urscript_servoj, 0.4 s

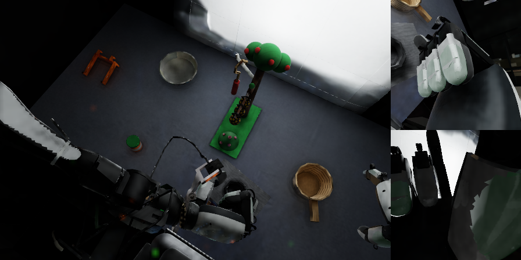R joints -37 -26 46 2 25 -67, 421 -274 185, 10 39 -91, -92 -33 -23, 95, tips 29 132 73, 30 10 82, 22 75 8, 38 73 -4, 53 71 -16. L joints 36 -60 26 3 -18 156, 307 -22 167, 62 -11 -78, -18 -98 -1, 67, tips 24 -118 81, 24 -27 84, 19 -74 16, 36 -73 4, 52 -73 -8. Camera 186 16 740, 32 19 -93, 51 -86 0
servoj([-0.6460, -0.4540, 0.8014, 0.0330, 0.4341, -1.1661]) # right
rq_move(0) # right
set_thumb([0.029, 0.132, 0.073]) # right
set_index([0.030, 0.010, 0.082]) # right
set_middle([0.022, 0.075, 0.008]) # right
set_ring([0.038, 0.073, -0.004]) # right
set_little([0.053, 0.071, -0.016]) # right
servoj([0.6367, -1.0547, 0.4624, 0.0460, -0.3151, 2.7288]) # left
rq_move(75) # left
set_thumb([0.024, -0.118, 0.081]) # left
set_index([0.024, -0.027, 0.084]) # left
set_middle([0.019, -0.074, 0.016]) # left
set_ring([0.036, -0.073, 0.004]) # left
set_little([0.052, -0.073, -0.008]) # left

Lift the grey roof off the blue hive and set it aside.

servoj([-0.6425, -0.4541, 0.8084, 0.0179, 0.4339, -1.1501]) # right
servoj([0.7250, -1.1231, 0.5163, 0.0457, -0.3871, 2.7814]) # left
rq_move(67) # left
set_index([0.024, -0.028, 0.084]) # left
